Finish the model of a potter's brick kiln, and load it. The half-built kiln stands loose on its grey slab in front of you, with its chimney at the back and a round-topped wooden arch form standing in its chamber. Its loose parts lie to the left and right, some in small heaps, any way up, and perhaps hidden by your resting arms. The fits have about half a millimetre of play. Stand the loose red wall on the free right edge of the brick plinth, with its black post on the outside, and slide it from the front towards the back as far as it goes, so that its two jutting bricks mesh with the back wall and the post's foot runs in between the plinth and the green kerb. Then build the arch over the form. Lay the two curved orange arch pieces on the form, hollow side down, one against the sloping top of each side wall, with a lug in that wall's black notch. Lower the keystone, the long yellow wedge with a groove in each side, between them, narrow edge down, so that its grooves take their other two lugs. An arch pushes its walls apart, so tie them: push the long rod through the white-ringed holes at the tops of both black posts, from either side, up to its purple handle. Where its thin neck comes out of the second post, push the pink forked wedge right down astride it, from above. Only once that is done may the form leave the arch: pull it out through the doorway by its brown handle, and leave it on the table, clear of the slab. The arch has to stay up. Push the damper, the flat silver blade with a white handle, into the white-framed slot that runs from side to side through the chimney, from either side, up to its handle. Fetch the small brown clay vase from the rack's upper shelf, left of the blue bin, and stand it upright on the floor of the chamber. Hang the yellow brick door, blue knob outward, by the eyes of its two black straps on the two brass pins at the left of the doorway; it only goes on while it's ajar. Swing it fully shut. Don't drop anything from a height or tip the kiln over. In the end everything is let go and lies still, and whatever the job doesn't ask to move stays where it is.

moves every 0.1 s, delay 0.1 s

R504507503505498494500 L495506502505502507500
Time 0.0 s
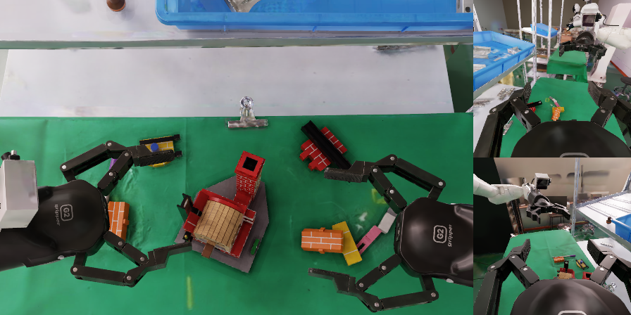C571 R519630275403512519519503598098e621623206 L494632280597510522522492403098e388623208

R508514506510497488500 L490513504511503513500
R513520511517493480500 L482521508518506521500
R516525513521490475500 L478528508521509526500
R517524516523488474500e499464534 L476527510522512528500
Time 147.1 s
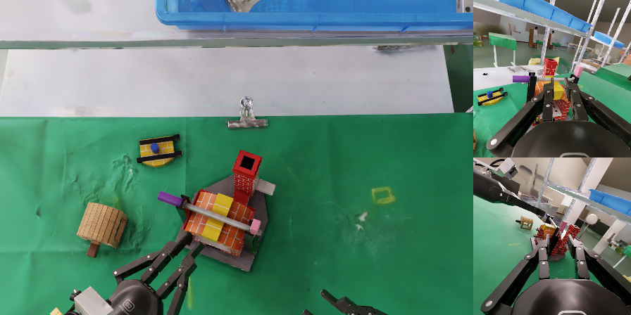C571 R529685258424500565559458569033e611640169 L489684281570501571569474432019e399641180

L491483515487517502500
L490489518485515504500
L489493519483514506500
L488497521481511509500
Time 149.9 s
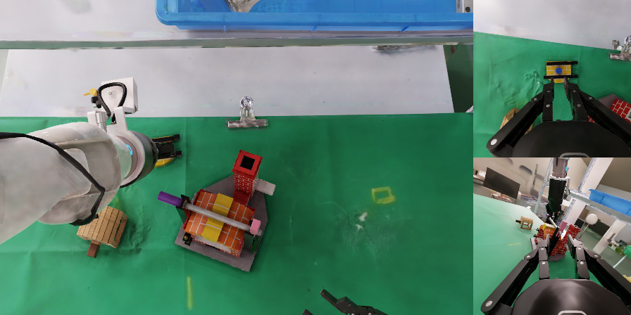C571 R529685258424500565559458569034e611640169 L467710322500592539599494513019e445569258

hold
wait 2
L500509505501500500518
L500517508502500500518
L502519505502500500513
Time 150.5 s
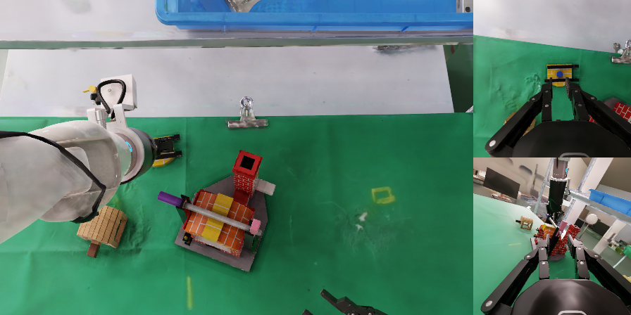C571 R529685258424500565559458569034e611640169 L466711324500592540599494513029e444571258

L503515504e464542501
L502512504e454550498
L494510505e467540496
L492508505
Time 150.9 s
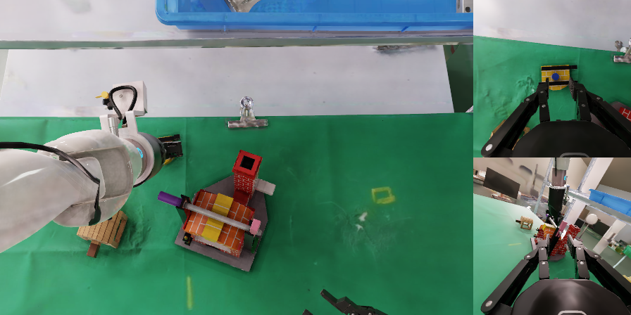C571 R529685258424500565559458569034e611640169 L468717326501591542599494512037e436584259

L499508502
L501508501
L503508501e493520497
L503508501e491523496
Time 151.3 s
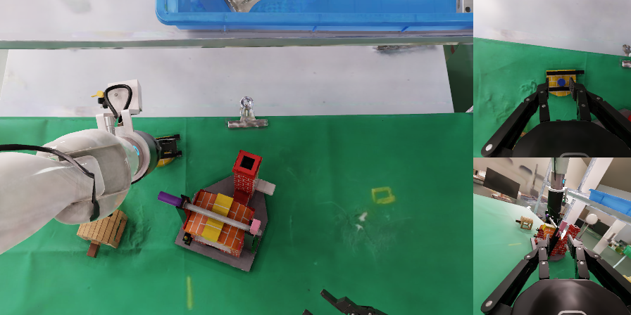C571 R529685258424500565559458569034e611640169 L467720328500591542599494512037e433590258

L498506499
L498503499
hold
hold
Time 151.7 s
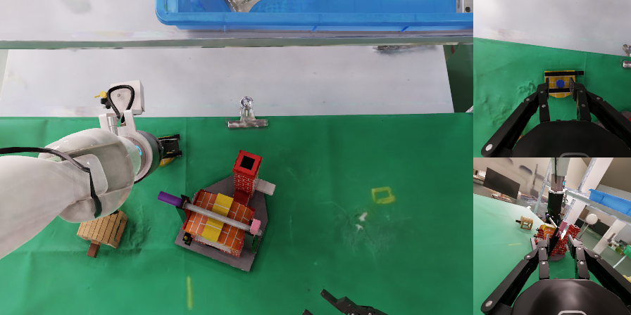C571 R529685258424500565559458569034e611640169 L466721328500591542599494513037e432594258

L501501499
L501501499
hold
L500501498
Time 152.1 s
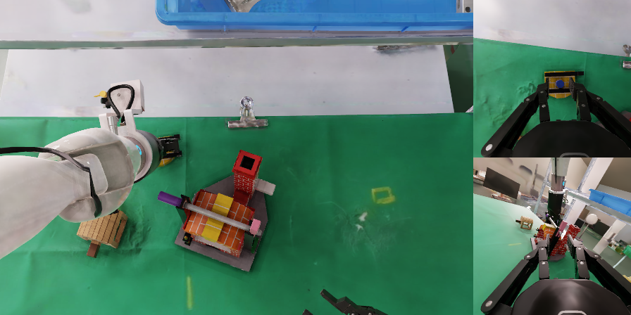C571 R529685258424500565559458569034e611640169 L466721328500591542599494513037e432595258

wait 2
L500500499501500500463
L500500499501500500463
L499501500500501501474
L498501500500500501487
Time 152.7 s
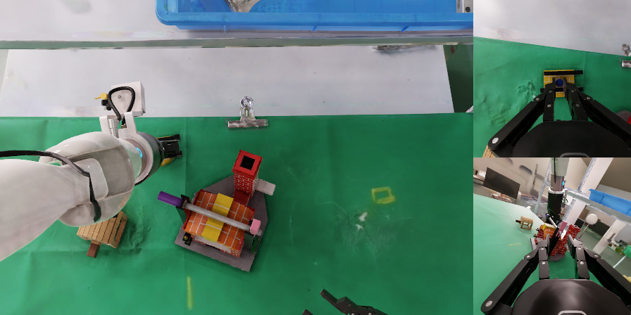C571 R529685258424500565559458569034e611640169 L467721328500591542599494512014e432595258

L499501500500499500487
L499501499500500500487
hold
hold
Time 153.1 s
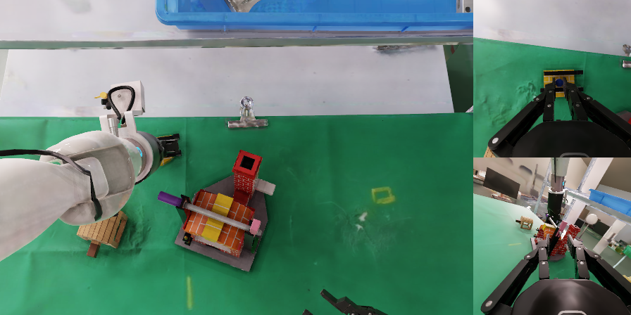C571 R529685258424500565559458569034e611640169 L467721328500591543599494513014e432594258

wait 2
L500494500
L500487500
L501470496497498498490
L502456493495496496490e485481496
L505443485492491491490e479476493
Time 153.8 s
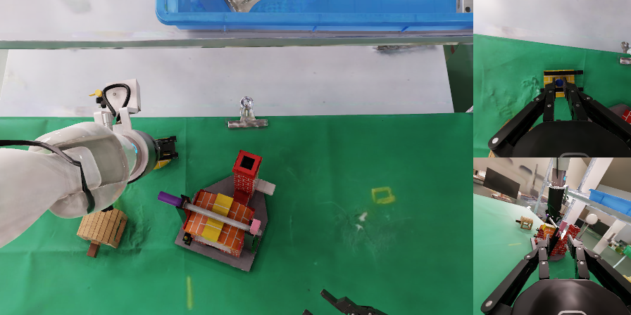C571 R529685258424500565559458569034e611640169 L466712325501592538599493515014e429588257

L505439474488489489490
L505436471488488486490
L507437470489488484490
L506444463487486480490
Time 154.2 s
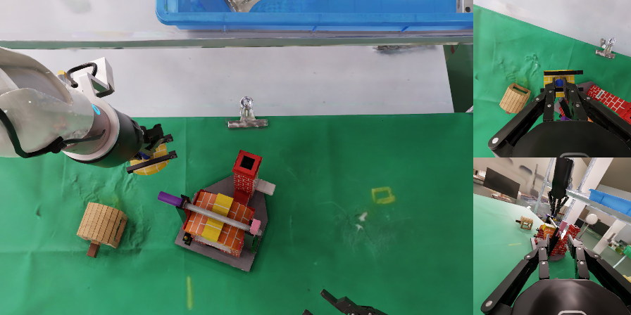C571 R529685258424500565559458569034e611640169 L467689312513597522593481533014e418579252

L510449460487484475490
L510462459486483473490
L511470459485483473490
L512480459484483473490
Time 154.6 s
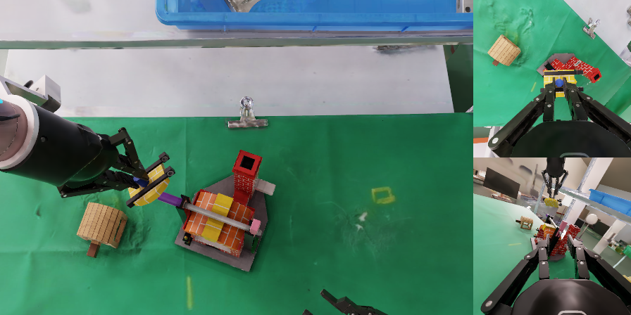C571 R529685258424500565559458569034e611640169 L471674296539592509575462555014e404578242

L512486459484483472490
L511492461484482473490
L511494462483482474490
L513498464483482474490
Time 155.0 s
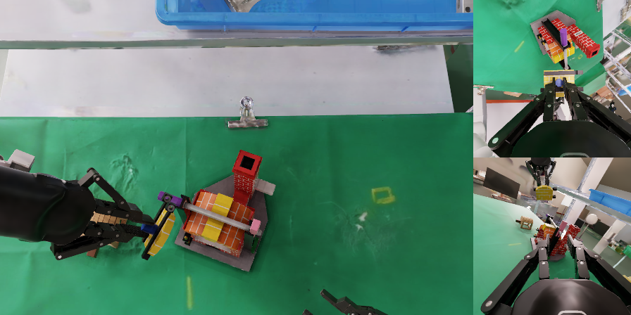C571 R529685258424500565559458569034e611640169 L476671276572569502538458582014e388591225

L512502467482481475490
L510511472482480478490
L509515478483480480490
L507531489484478484490
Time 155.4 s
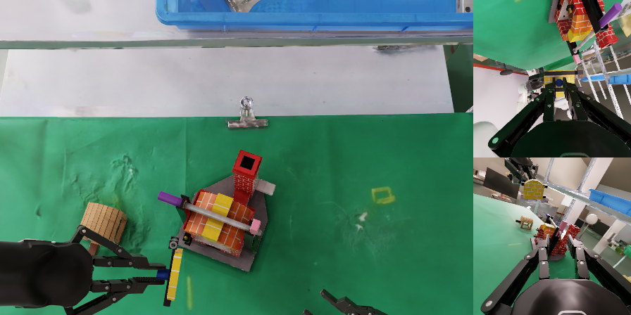C571 R529685258424500565559458569034e611640169 L481674264588547507507471596014e382601212

L506543499484476488490
L504555510486477494490
L504559519489478498490
L506548526492482500490
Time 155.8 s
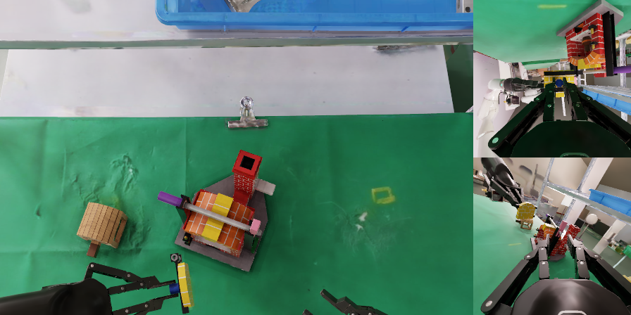C571 R529685258424500565559458569034e611640169 L483697264587539530470494595014e383613203

L508537525494487500490
L509516524498493500490
L508504518
L504497512
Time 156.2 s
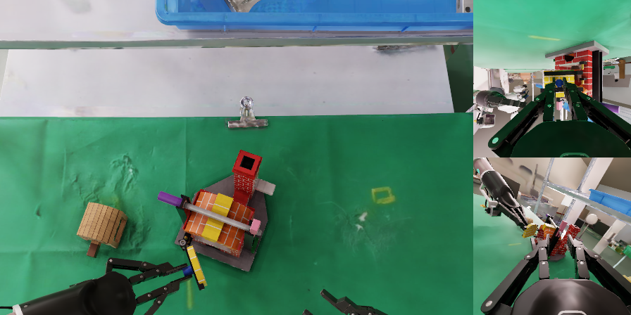C571 R529685258424500565559458569034e611640169 L486707271583542538459500591014e385620203

L502498506
L500499503
L500499503
L500498503
L500498503
L500498503
L500499503
L500499502
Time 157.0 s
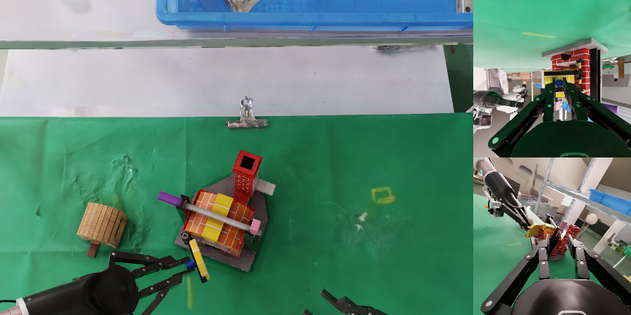C571 R529685258424500565559458569034e611640169 L486707272583541538459499591014e386621204

L500499502
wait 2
L499500501500502501490
L498501500499504501490
L498501501500503501490
hold
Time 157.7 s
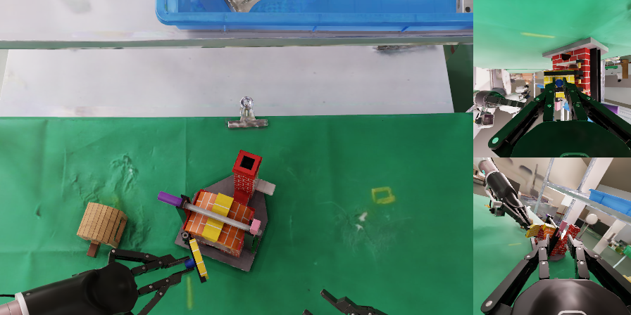C571 R529685258424500565559458569034e611640169 L486707272584542535462499592014e386620206

L499502501
L499502500
L499503500
L499504500
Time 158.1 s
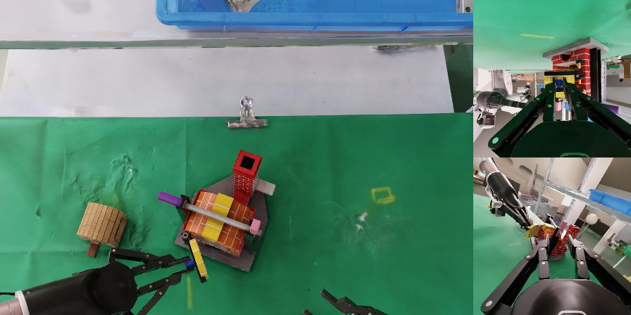C571 R529685258424500565559458569034e611640169 L486707272584542535463499593014e386621206

L500506500
L500506500
L500506500
L499507500
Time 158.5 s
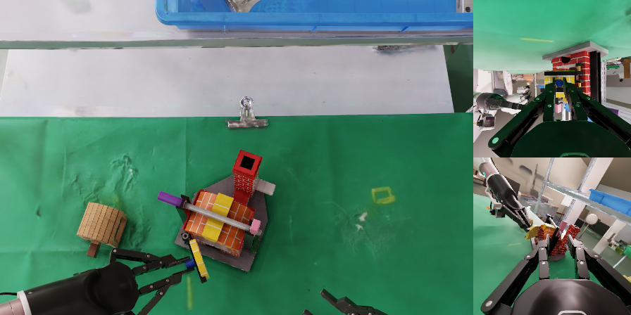C571 R529685258424500565559458569034e611640169 L486709273584542535463498593014e387622207

L499507500
L498506500
L498506500
L498505500
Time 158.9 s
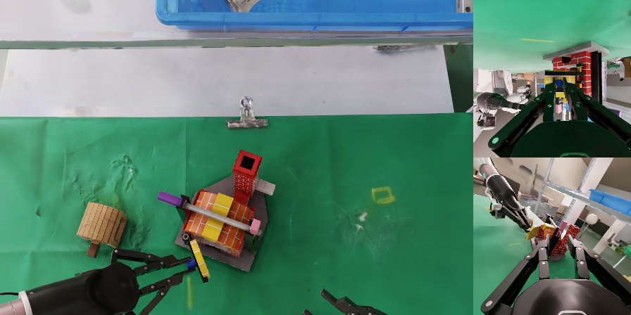C571 R529685258424500565559458569034e611640169 L486709272584541534463498593014e388622207

L498505500
L498505500
L498505500
L498505500
L497505500
L497505500
L498505500
L498505500
L497505500
L498502501
L499499501
L499496501
L499493501
L500495501
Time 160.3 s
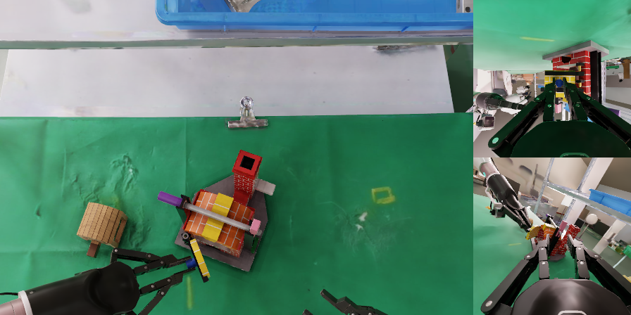C571 R529685258424500565559458569034e611640169 L486708273584542535462499593014e387621207

L500498500
hold
hold
L499498500497504498490
L498497499495507497490
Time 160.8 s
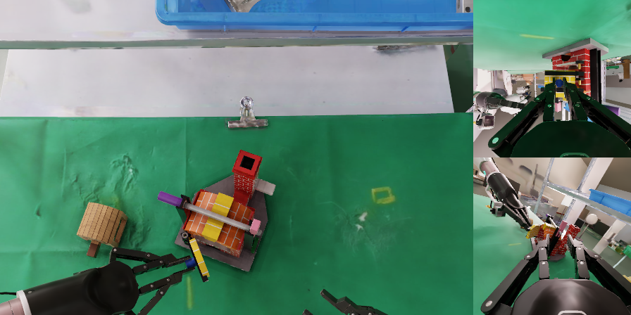C571 R529685258424500565559458569034e611640169 L486707273584542534463500593014e387621207

L499499499497505499490
hold
hold
hold
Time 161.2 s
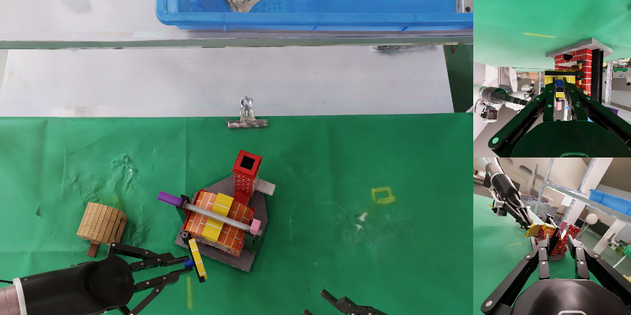C571 R529685258424500565559458569034e611640169 L486707272586542528468504595014e389621212

hold
L500501500
L500502500
L500503500
L500504500
L500505500
L499505500
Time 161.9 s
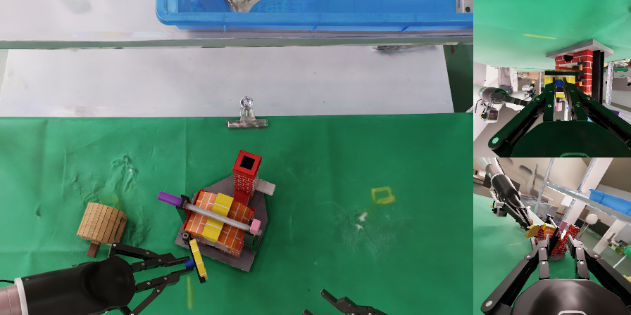C571 R529685258424500565559458569034e611640169 L486708272587542527468504595014e389622212

L499506500
L499506500
L499507500
L500504500
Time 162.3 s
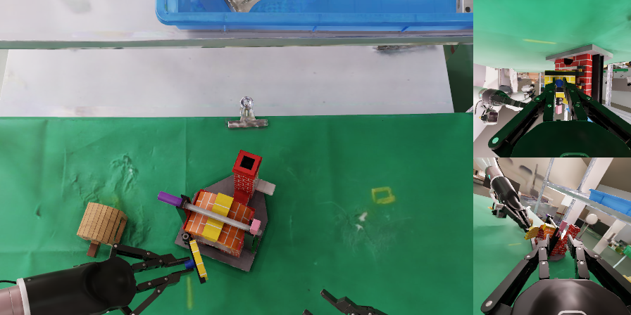C571 R529685258424500565559458569034e611640169 L486710272587542527468504595014e390624213

L500503500
hold
hold
L500498500
L500493501
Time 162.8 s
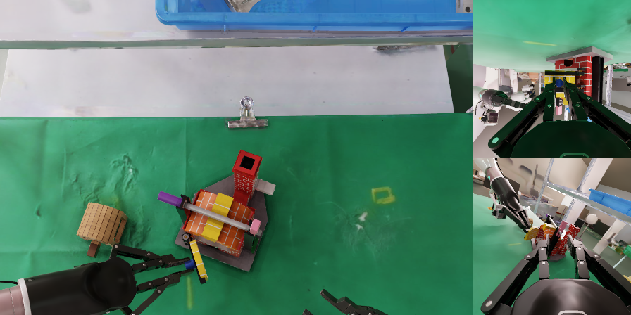C571 R529685258424500565559458569034e611640169 L486710272586542528468504595014e390624212

L500490501
L500488501
L501489500
L500496499
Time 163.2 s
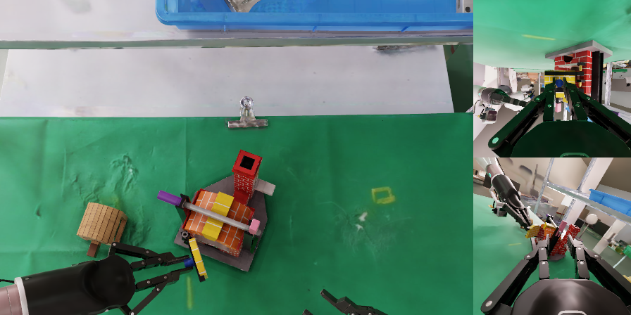C571 R529685258424500565559458569034e611640169 L486707273586542528467504594013e389622212

hold
hold
L499499499500501501490
L498500499501501501490
L498501499
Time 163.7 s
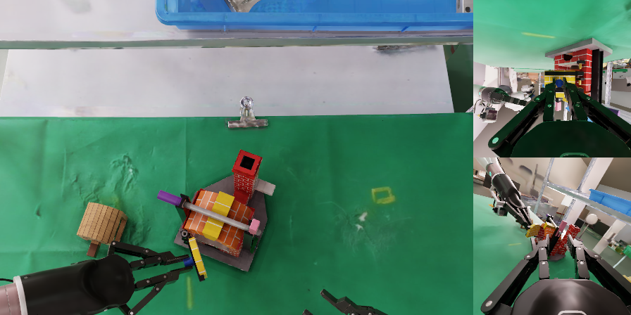C571 R529685258424500565559458569034e611640169 L485707273586543528468504595013e389621212

L499501499
L500502499
L500502499
L501503499
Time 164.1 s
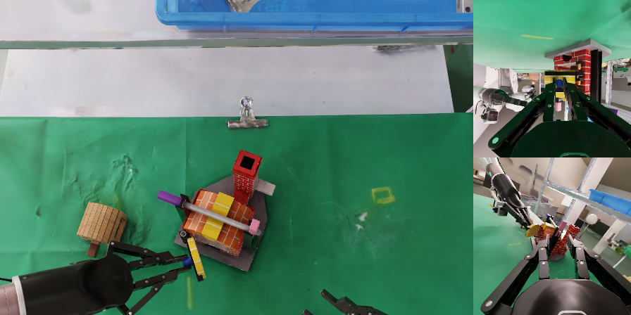C571 R529685258424500565559458569034e611640169 L485707273586543528468503595013e389621212

L501503498
L500505498
L500506499
L500507499
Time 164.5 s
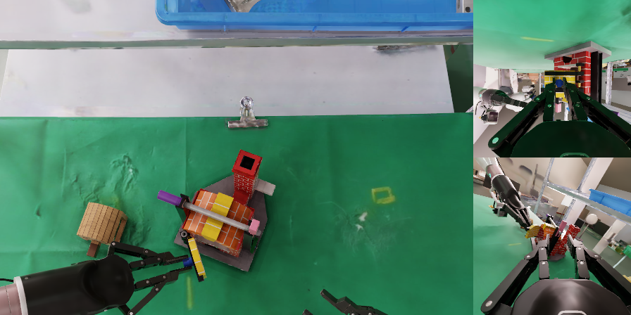C571 R529685258424500565559458569034e611640169 L485708273586543528468503595013e390622212

L500507499
L500505500
L500502500
hold
